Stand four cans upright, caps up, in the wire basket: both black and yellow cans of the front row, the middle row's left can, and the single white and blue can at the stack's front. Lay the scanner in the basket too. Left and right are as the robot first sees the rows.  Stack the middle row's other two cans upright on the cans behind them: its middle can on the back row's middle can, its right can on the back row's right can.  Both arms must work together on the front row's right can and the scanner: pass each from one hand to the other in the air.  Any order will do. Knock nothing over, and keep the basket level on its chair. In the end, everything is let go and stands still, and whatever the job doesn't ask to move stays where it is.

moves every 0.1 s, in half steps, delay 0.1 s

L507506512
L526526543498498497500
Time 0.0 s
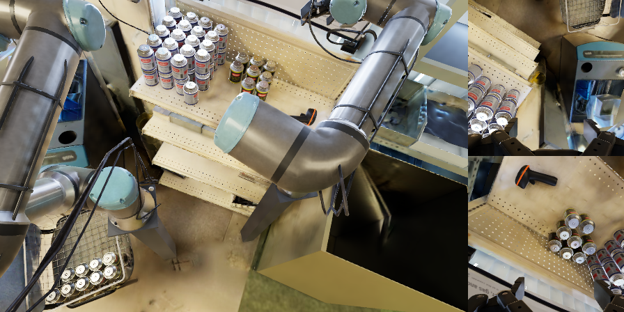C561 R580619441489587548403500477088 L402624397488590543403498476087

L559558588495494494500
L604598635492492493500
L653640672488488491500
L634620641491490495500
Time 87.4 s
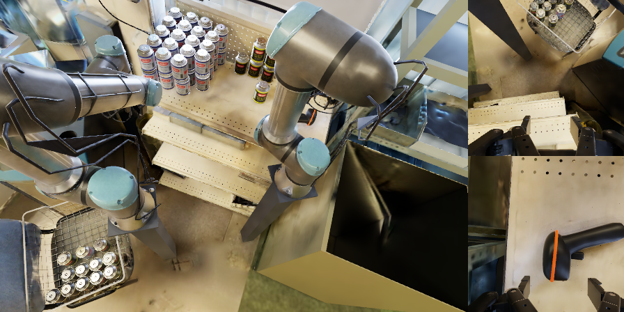C561 R616704429500600500405500530075 L425710402500600499410500544057

R498530501
R498540501
R498546501
R498548501
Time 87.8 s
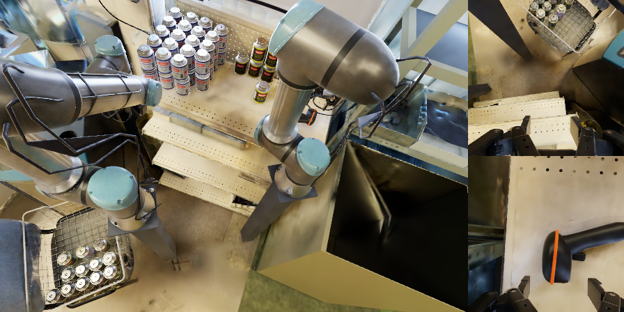C561 R616707429500600500405500530075 L425710402500600499410500544057

R499550498
R499550498
R499548498
R500546500
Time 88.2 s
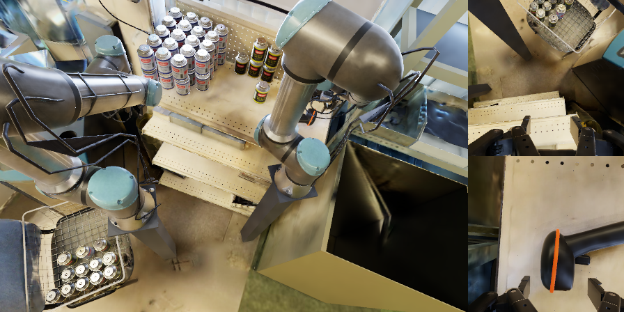C561 R616712429500600500404500530075 L425710402500600499410500544057

R500542500
R500532500500500500493
R500524500500500500493
R500514500500500500485
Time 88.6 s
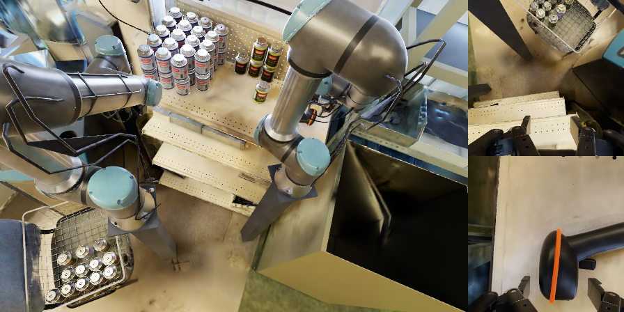C561 R616717429500600500404500529075 L425710402500600499410500544057

R500508500498500501485
R499504498498500501483
R499502498498500501485
R500502500500500500460
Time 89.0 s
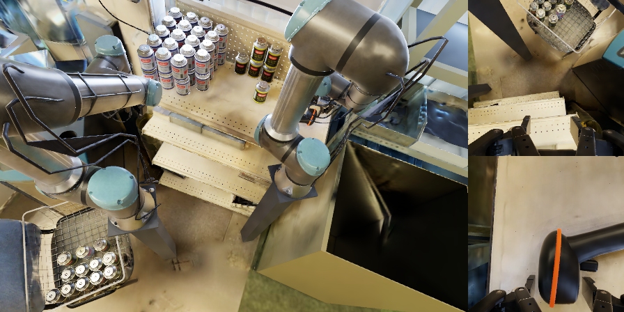C561 R616719429500600500404500529062 L425710402500600499410500544057

R500500500500500500460
R501500502500500500464
R501500502500500500467
R490482500500500500477 L514486499502502499500
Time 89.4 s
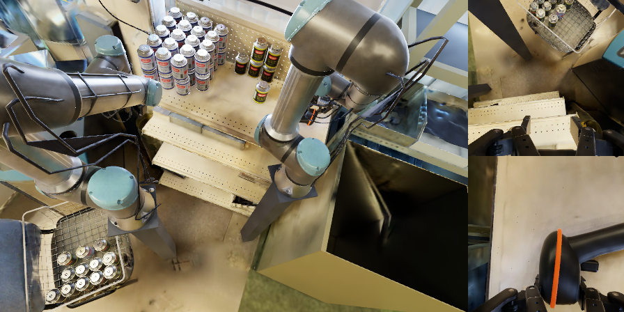C561 R616719429500600500404500529044 L425710402500600499410500544057

R480464498500500500477 L529474498503504498500
R446432496500490500477 L562446495506508495500
R418406496500482500490 L591422492509512493500
R390390493500472500490 L612404490511514491500
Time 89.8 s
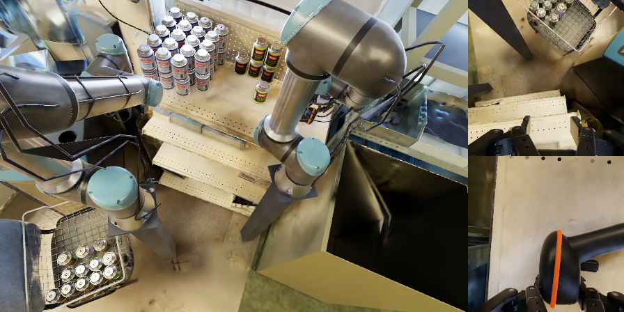C561 R612714429500600500404500528044 L429706401501600501411501546057

R370380490500466500490 L624392489513516490500
R394406492500472500490 L598416489509512493500
R387406490500472500490 L601412489509512493500
R382406489502470499490 L605410488511514491500
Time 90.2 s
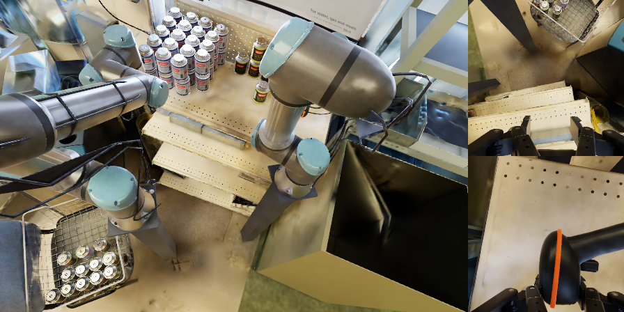C561 R598701428500600500401500515044 L443695400505600505414501551057

R366398488502466499490 L615400488511516491500
R355392487502464499490 L627390487513516490500
R386414491500472500490 L598414489509514493500
R382414489500470500490 L603410488511514491500
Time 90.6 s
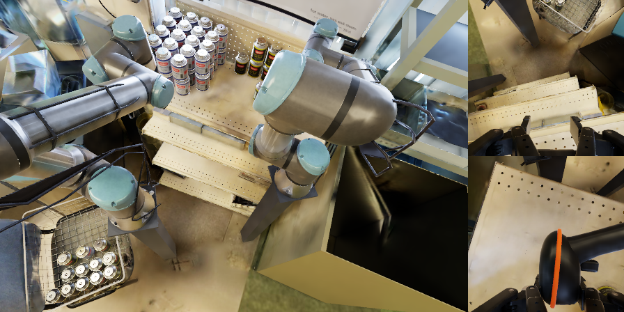C561 R583689427500600500400500502044 L456683399509599510418502557057

R379412489500470500490 L605408488511514491500
R363404488500466500490 L615398488512516493500
R352396487500464500490 L625390488514516492500
R383418490500472500490 L598414489509512493500
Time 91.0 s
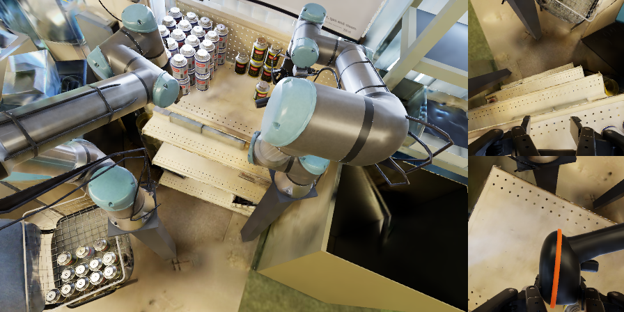C561 R568679425500600500401500489044 L469672398513598513421502562057

R379416489500470500490 L601412489509514493500
R373414488500470500490 L605408488511514491500
R360406488500466500490 L617398487511516491500
R349400486500462500490 L626390485513516490500
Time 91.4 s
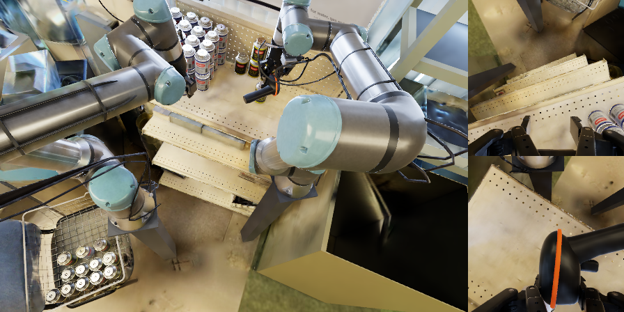C561 R553669424500600500403500476044 L482661396517597517425501566057

R382420489500470500490 L598414489509512493500
R378420487500470500490 L600412488509514493500
R373416488500470500490 L605408488511514491500
R375418489500470500490 L603410488509514493500
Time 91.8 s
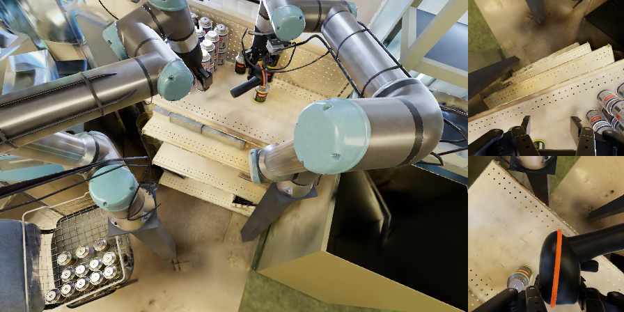C561 R537659423500600500407500463044 L494650395521596520429501571057

R379422489500472500490 L601414489509514493500
R410442492500478500490 L575436492506510495500
R439462494500486500490 L549458494505506496500
R466478496500492500490 L528476496
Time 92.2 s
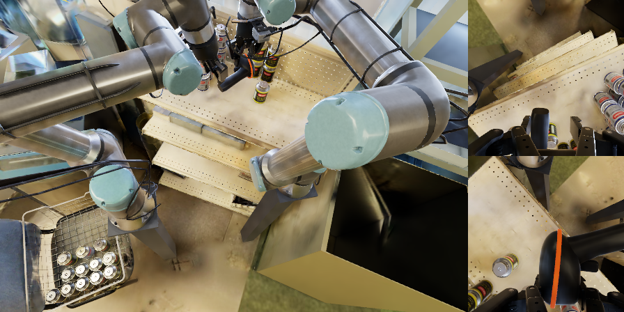C561 R525651422500600500411500454044 L504641394525594522433500574057

R483488498 L513488497
R492494499 L507494499
R496496501 L504498499
R498498501
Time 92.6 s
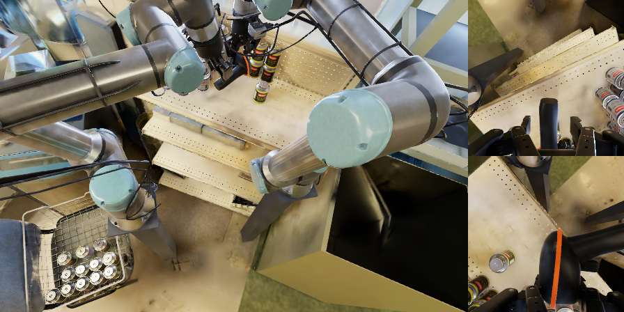C561 R522649421500600500412500452044 L507639394526594523433500574057

R498498501
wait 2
L502512503
L506522508
L509532511
L510542513
L510546513500498500500
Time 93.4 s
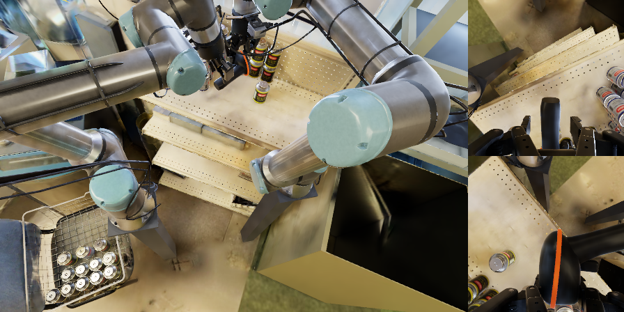C561 R522649421500600500412500452044 L508642394526594523433500575057

L510548513
L510548513
L506538511
L506536511
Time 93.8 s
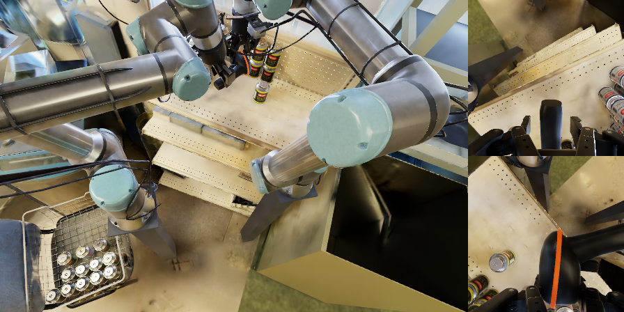C561 R522649421500600500412500452044 L509646396526594523433500574057

L506534511
L503526508
L502520506
L500512503500498500491
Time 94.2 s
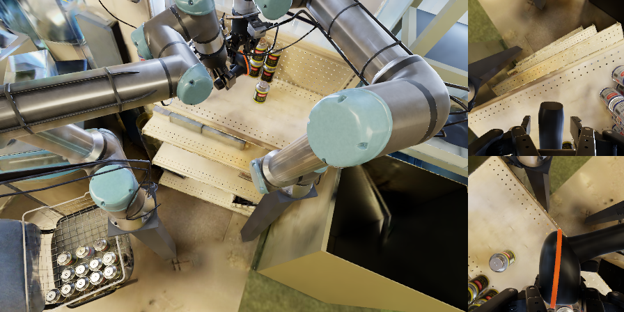C561 R522649421500600500412500452044 L510650397526594523433500574057

L498508501500498500491
L498506501500498500484
L498504501500498500484
L500504500500500500460
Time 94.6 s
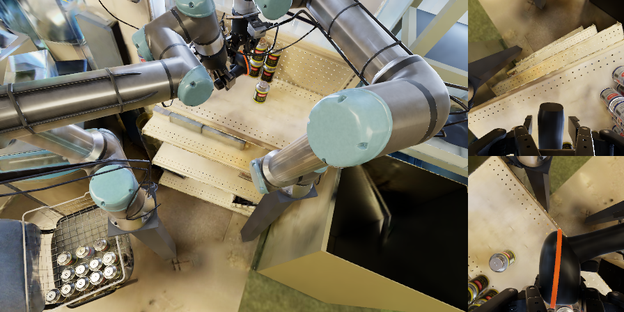C561 R522649421500600500412500452044 L510651397526594523432500573048

L500502500498500501464
L499502498498500501468
L499502498498500501471
R498500501500500500540 L499502498500500500480
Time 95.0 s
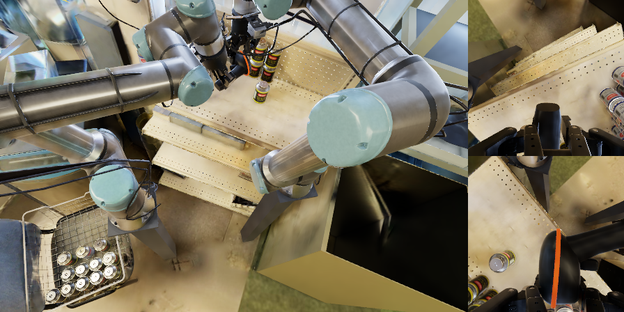C561 R522649421500600499412500452044 L510651397525594523432500573033

R498498501500500500540 L499502498500500500480
R498498501500500500540 L499502498500500500480
R498498501500500500540
R500470500500500500539 L500484500
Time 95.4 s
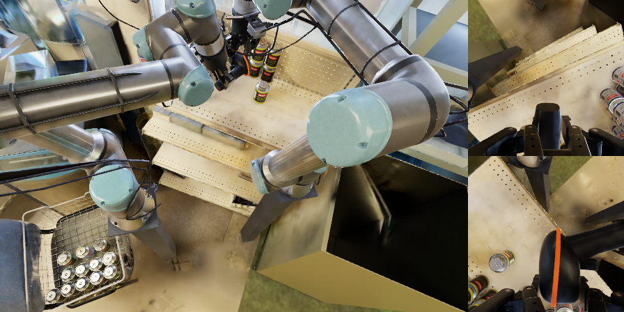C561 R522649421500600499412500452056 L510651397525594523432500573033

R500444500500500500525 L500468500
R500400500500500500511 L500444500
R500366500 L500422500
R500340500510490510500 L488410501
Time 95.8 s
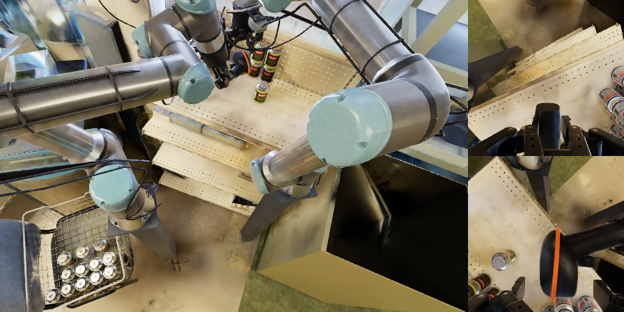C561 R522641421500600499412500452088 L510647397525594523432500573033

R498324501519480518500 L476400501
R518334506527470527500 L434396506
R539346510533462532500 L396394511
R565362518536460536500 L367392513
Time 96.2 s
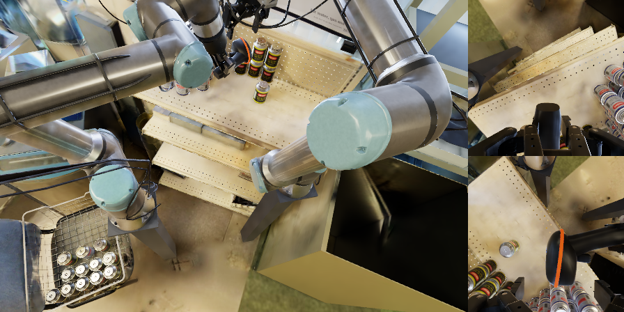C561 R522621422492599507417497444088 L506636398525594523432500573033

R587372523540458537500 L349390515
R573406519531468529500 L382416512
R553436512522478518500 L417442507
R531464506513488510500 L451466503
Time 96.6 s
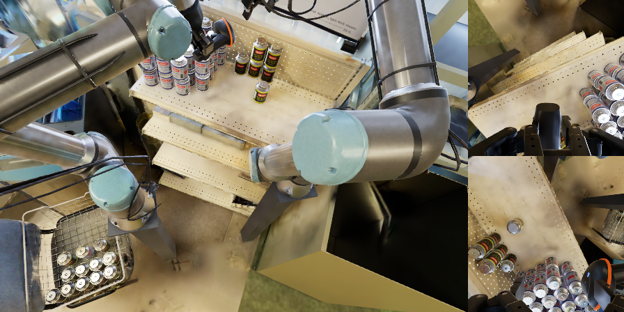C561 R530608424477596516427494432088 L492625399525594523432500573033

R515482503507494505500 L476482501
R508490501 L487490500
R503496500 L494496499
hold
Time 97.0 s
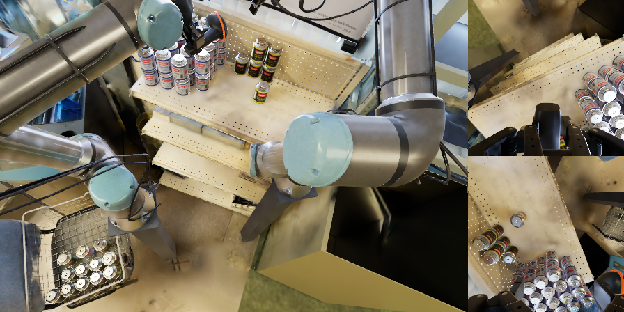C561 R533605425473594519429494429088 L487622400525594523432500573033

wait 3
L495514509500500503490
L466548532500496510490
L421600562499492521490
L358662591496486534490
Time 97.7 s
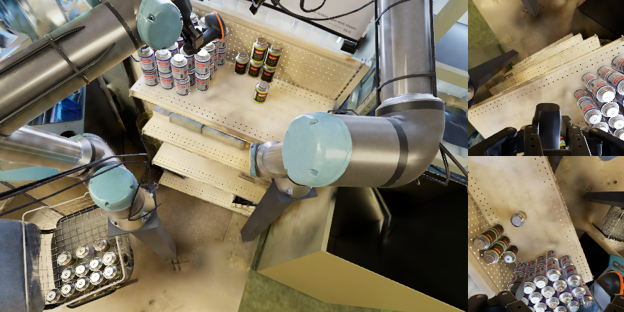C561 R533605425473594520429494429088 L486623401524594523432499573033

L371644579495488529490
L314690583491484537490
L351648556492488529490
L285698547487486538490
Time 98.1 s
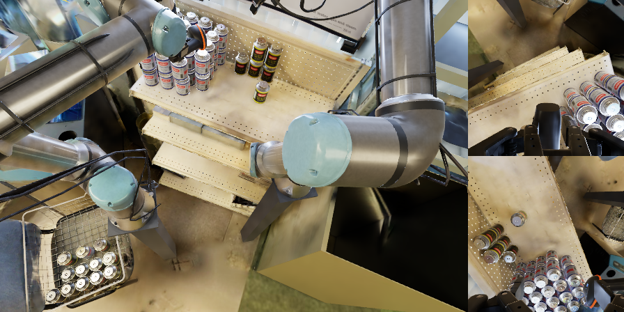C561 R533605425473594520429495429088 L467644412508597522428490569033

L330654530488488530490
L257706505480486539490
L307660494482488529490
L236708453471486538490
